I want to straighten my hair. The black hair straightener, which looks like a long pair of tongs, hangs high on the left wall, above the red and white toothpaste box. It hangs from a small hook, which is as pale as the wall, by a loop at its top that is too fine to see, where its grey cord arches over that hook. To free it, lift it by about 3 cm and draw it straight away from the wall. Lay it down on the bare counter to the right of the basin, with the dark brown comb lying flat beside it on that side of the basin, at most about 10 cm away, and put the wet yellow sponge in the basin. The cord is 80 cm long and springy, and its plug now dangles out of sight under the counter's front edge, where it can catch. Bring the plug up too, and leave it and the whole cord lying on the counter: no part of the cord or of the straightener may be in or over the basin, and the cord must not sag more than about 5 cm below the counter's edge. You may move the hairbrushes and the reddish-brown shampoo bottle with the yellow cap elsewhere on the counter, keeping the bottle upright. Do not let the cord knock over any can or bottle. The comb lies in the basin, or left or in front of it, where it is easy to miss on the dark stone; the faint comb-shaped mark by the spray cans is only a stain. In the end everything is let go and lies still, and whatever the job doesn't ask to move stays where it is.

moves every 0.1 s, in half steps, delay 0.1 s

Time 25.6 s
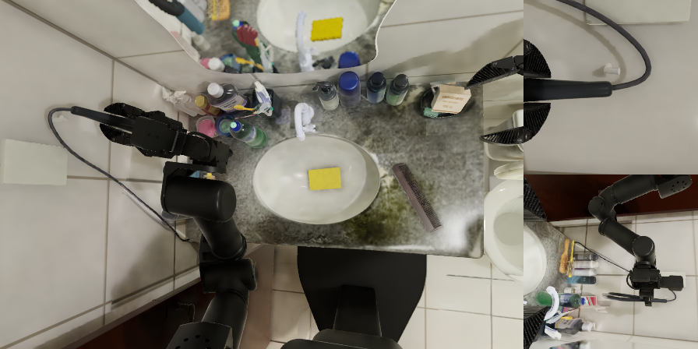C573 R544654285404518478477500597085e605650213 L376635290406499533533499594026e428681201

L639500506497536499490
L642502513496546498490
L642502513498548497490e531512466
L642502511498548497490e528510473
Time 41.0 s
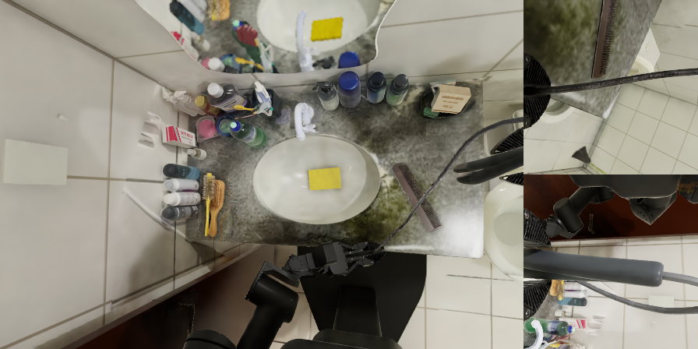C573 R549641262405518475474500597034e624630193 L515735211590542514529469409005e424669131

R500502500 L481460453502496499496
L468442442503490498496e447426444
L437422462510476494496e441396431
L412410485516464492496
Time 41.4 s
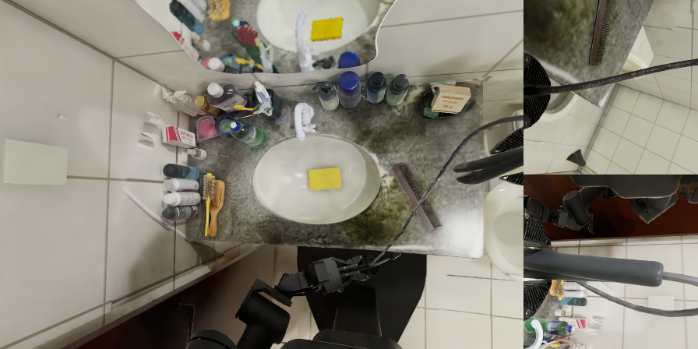C573 R549641262405518475474500597034e624630193 L510726203589540521534471411005e418659122

L399408498516458492496
L398410497516458492496
R501522502509498492490 L393414504521460499496
R499540503518498484490 L389418509525464505496e495398470
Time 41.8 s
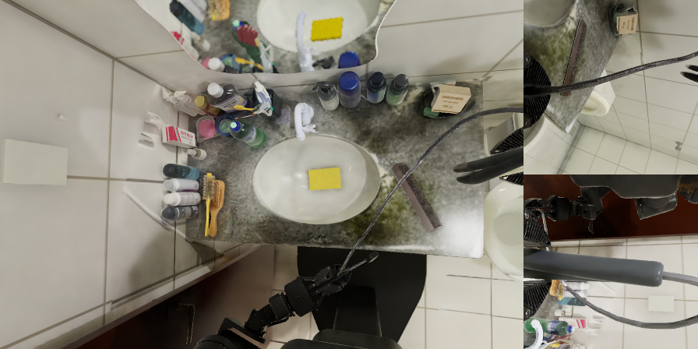C573 R549642262405519475474499597034e624631193 L490706204581529551557480420005e414636110

R499566506530496473490 L397436521534474519496e493428485
R500586507541494467490 L406456525538484533496
R502594506541494464490 L422476531537494543496
R499596506543494463490 L432488534535498547496
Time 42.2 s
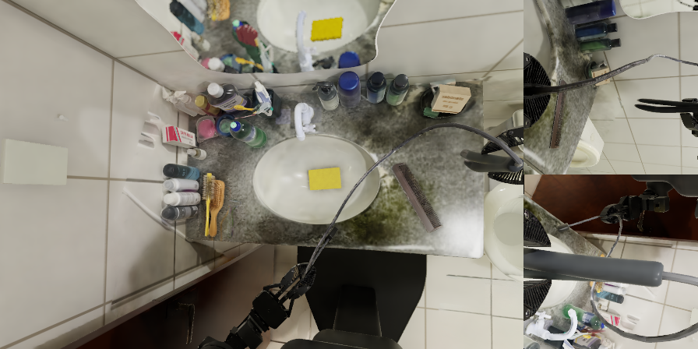C573 R550657264412544480470482594034e624631193 L471695208567526570570509429005e415623106

R500596504543494463490 L439494542535500547496e489500505
R501594502543492463490 L442496542533502548496e479502509
R502592499541488464490 L439498546526504552496
R501590494541484464490 L428500554521498555496
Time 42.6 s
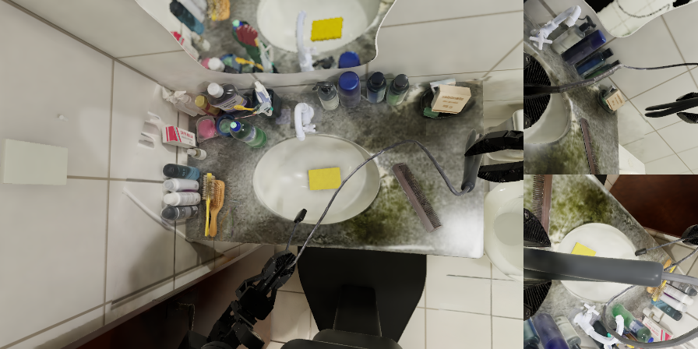C573 R551676267429570496458463583034e625630190 L459695215558531575559548435005e414622106

R501586490539478468490 L412502566510490553496e497492499
R503580486537472469490 L403504572501484549496e486490504
R505574485535466473490 L408502568493480545496
R501566480533460474490 L410504567488476541496
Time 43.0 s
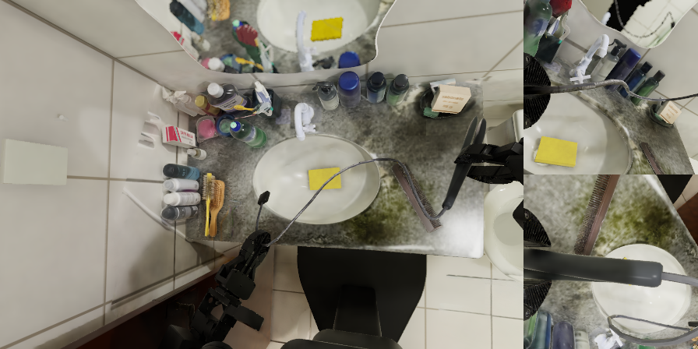C573 R552694266447585509436454561034e626630189 L440697227537547580542569440005e414622106

R502558477528456477490 L427516556491480530496e481540515
R501550476525452479490 L445530547494486520496e464546525
R506544480524452482490 L475548523495494510496
R506536480522450483490 L489554509
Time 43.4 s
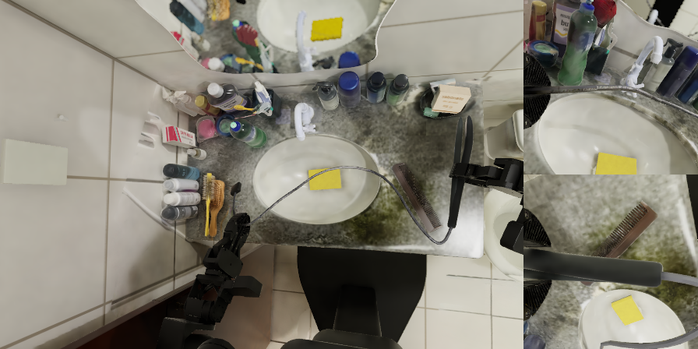C573 R553706261459590511413457526034e624634190 L426703237516559579535572440005e413629108

R508534478520450483490e485530514 L486560483498498511496
R506534480520450483490e485532514 L477562465495498522496
R504536481520450483490 L472560449491496527496e498484497
R505540478519448481490 L468562442488496529496e497482495
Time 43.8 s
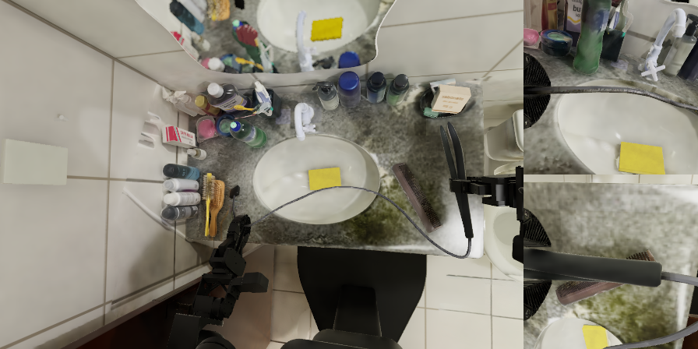C573 R556714256468594511406469487034e622639192 L421715233507562578527574439005e412632109

R501558483515458486490 L472568449483498530496
R500576488512468490490 L470574457482498528496
R497580488507482496490 L473572472483498525496
R494574490500494500490 L474570478484498522496
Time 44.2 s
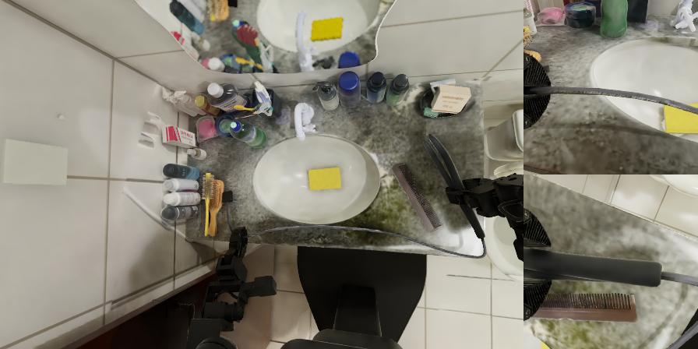C573 R557728254474596513411482458034e619645192 L415729223492570571512571431005e413633109

R497560495 L481556489488498518496e493540519
R498552497e496508500 L482546490489498516496e489534519
R500534500e500500500 L491530497493500512496
R506520501 L494520499496500505496
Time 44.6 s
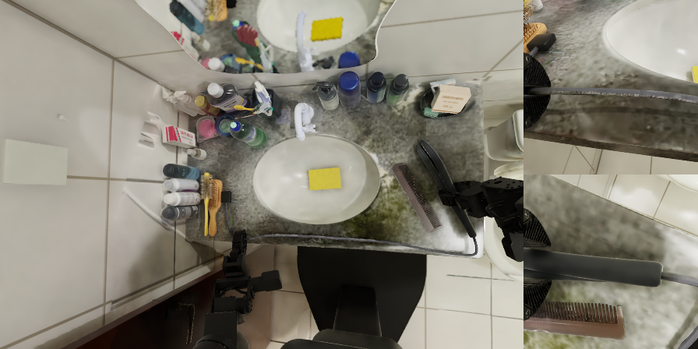C573 R556739252473596512412481457034e617649192 L411739220482575564504565424005e413640112

R505508504 L496508500
R504504502 L496502500
hold
R504502502
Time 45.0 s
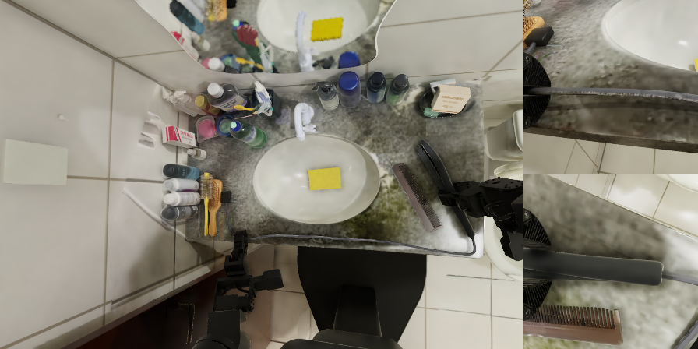C573 R556741253473596512412481457034e616649192 L410741220481575563503564424005e413642113

hold
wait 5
R502500499502500499540 L500498500500500500522
R500498500502500499540 L499498498500500500522
R500498500500498500537 L504484488500500500518
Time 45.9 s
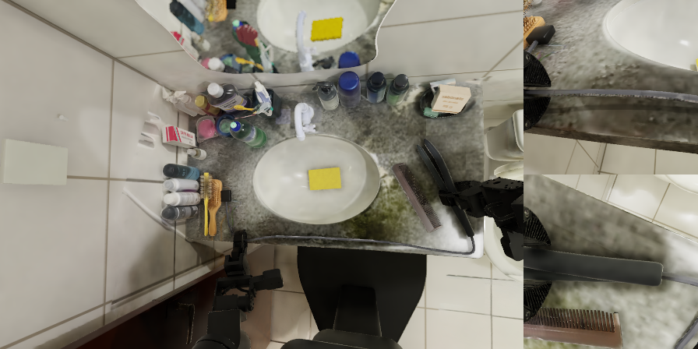C573 R557741253474596513411482457046e617649192 L410741220481575563503564424013e413641112

R496496500499500503518 L513472475500500500507
R499498503501500502506 L530450462503500493500
L546434454506502487500e492408472
R505484497 L556438462509504477500e481406481
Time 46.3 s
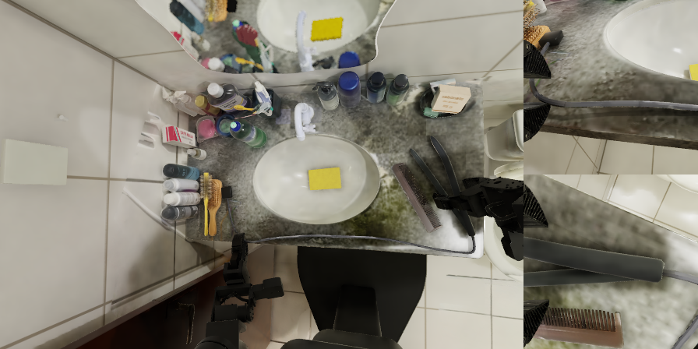C573 R557741253474596513412481457074e617649191 L413733215482574565504566425025e413634109

R508468495 L560448475513506472500
R520442494 L543464489510504479500
R523424492 L528478492506502487500
R526424495 L515488497503502493500
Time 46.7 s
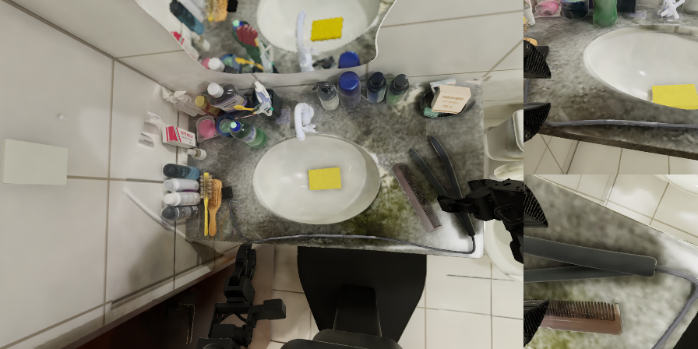C573 R558732251473595512412480457074e620644190 L423724211495571570512570430025e410620107

R522430498 L505496497
R518452498
R513468501
R504486500 L504498500
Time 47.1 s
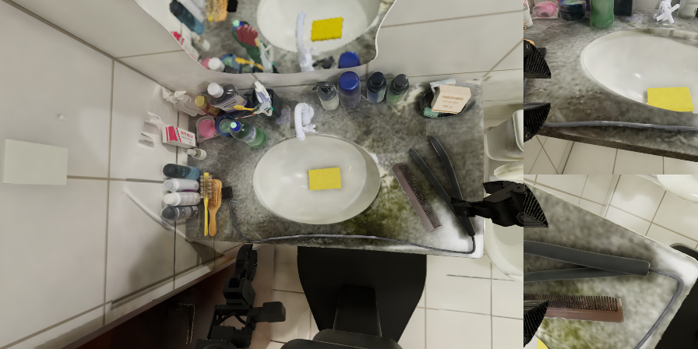C573 R562721250473596513412481457074e624636189 L423724211497571571513571430025e410618107

R501494502 L504498500
hold
hold
hold
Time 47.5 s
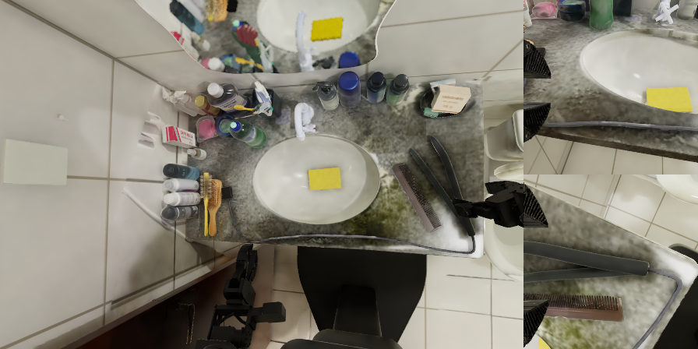C573 R563720250474596513412481457074e624635189 L424723211497570571513571430025e410618107

hold
hold
hold
hold
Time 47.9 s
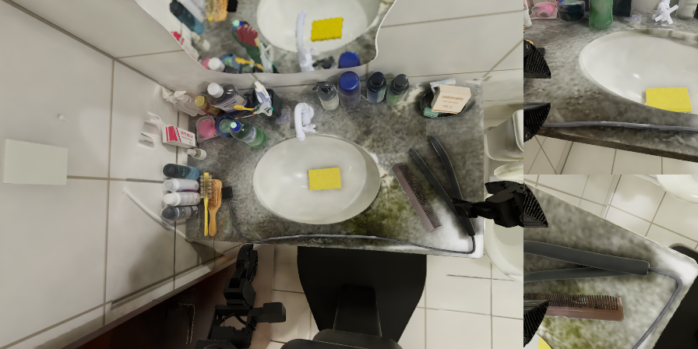C573 R562720250473596513412481457074e624635189 L424723211497570571513571430025e410618107

hold
hold
hold
hold
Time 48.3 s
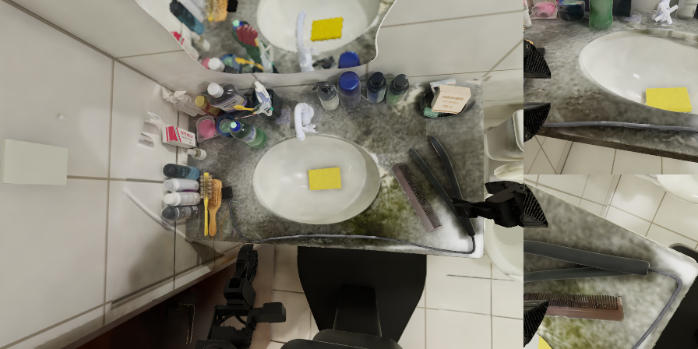C573 R562720250473596513412481457074e624635189 L424723211497570571513571430025e410618107

hold
hold
hold
hold
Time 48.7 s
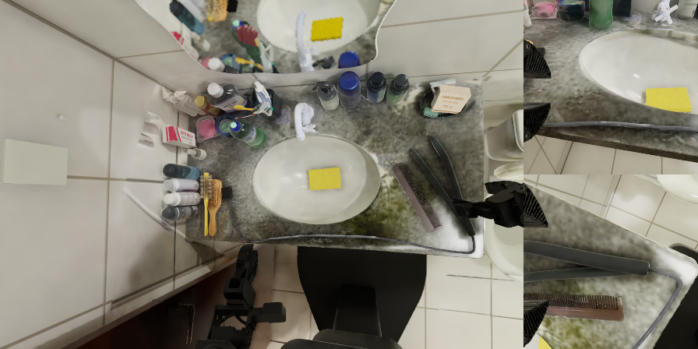C573 R563720250473596513412481457074e624635189 L424723211497570571513571430025e410618107

done
